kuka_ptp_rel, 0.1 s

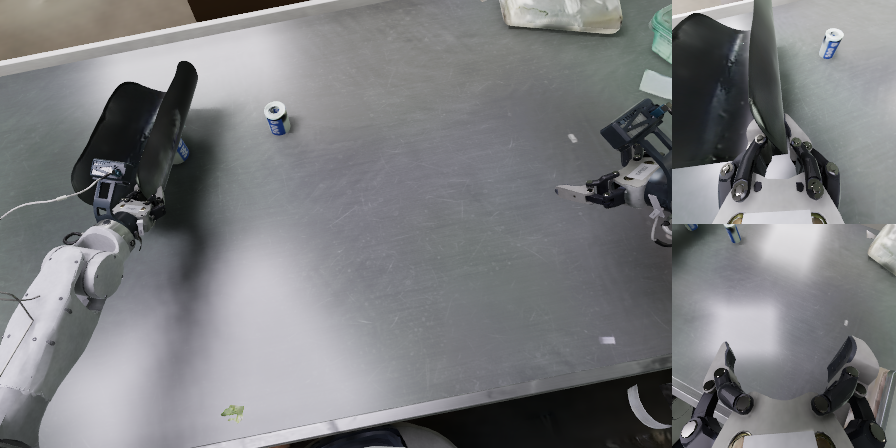R joints -100 -11 132 -103 2 -16 71, 455 -440 275, 76 32 -56, 40 -92 2, 126. L joints 20 -39 -10 -70 9 -5 -16, 686 302 137, 84 -34 -42, -37 -93 0, 7. Camera 144 -31 874, 46 -1 -89, -20 -98 -9

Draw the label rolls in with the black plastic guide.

L: PTP_REL {A1 -0.21, A2 -0.98, A3 -0.15, A4 3.49, A5 -0.19, A6 -1.40, A7 0.17}
L: GRIP(0.0)
